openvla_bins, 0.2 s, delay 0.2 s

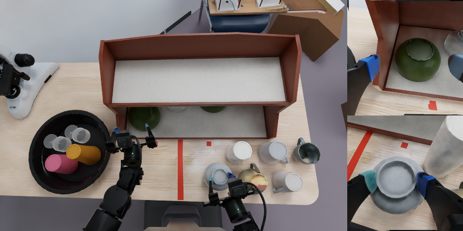R 160 213 713, -16 -57 80, 97 -25 1, 56. L -149 43 737, -11 -75 66, 99 -16 -2, 92. Camera 850, -6 -28 -96

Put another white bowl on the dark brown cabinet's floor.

127 124 118 128 128 128 40 117 136 114 127 127 129 255
